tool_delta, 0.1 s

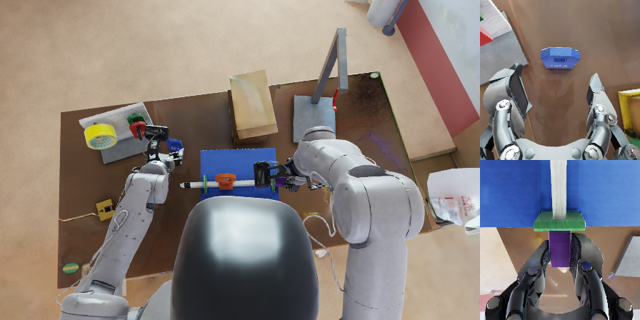R 145 1051 332, -23 97 -1, -5 0 100, 24. L -215 1139 465, 9 68 73, 99 -3 -10, 70. Camera 1224, 1 93 35, 100 -1 0

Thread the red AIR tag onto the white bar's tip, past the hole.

R500500500500500500476 L506479468503499485501
